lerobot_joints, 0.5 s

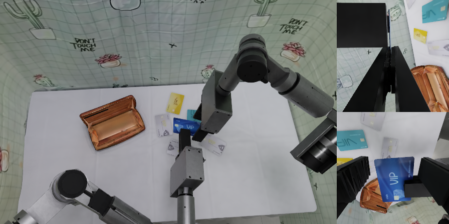R joints -24 82 -122 83 64 -104 -8, 416 -87 174, -24 28 -93, -94 16 29, 69. L joints 2 108 17 -79 -10 110 -20, 392 -44 177, 96 -8 -25, -22 27 -94, 1. Camera 190 14 832, 39 -2 -92, -5 -100 0
{"right_j1.pos": -23.9, "right_j2.pos": 82.0, "right_j3.pos": -122.0, "right_j4.pos": 83.1, "right_j5.pos": 64.3, "right_j6.pos": -103.6, "right_j7.pos": -7.8, "right_grip.pos": 96, "left_j1.pos": 1.5, "left_j2.pos": 108.0, "left_j3.pos": 17.3, "left_j4.pos": -79.2, "left_j5.pos": -9.8, "left_j6.pos": 110.1, "left_j7.pos": -19.6, "left_grip.pos": 1}

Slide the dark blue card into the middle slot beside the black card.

{"right_j1.pos": -23.3, "right_j2.pos": 79.8, "right_j3.pos": -120.2, "right_j4.pos": 84.8, "right_j5.pos": 66.4, "right_j6.pos": -105.7, "right_j7.pos": -7.7, "right_grip.pos": 97, "left_j1.pos": 1.5, "left_j2.pos": 108.0, "left_j3.pos": 17.3, "left_j4.pos": -79.2, "left_j5.pos": -9.8, "left_j6.pos": 110.1, "left_j7.pos": -19.6, "left_grip.pos": 0}
